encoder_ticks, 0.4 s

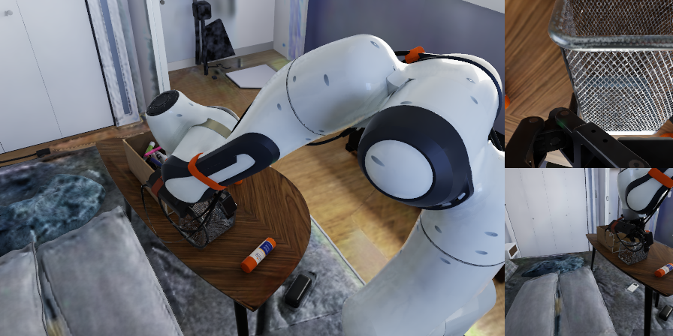R joints -14 -6 30 -133 -18 123 112, 477 69 54, 2 -31 -95, 100 8 0, 79. Camera -141 433 739, 63 -47 -62, -59 -80 1
1886,1976,2386,537,1845,3452,3325,79

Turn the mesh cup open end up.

1885,1952,2359,537,1931,3458,3241,39
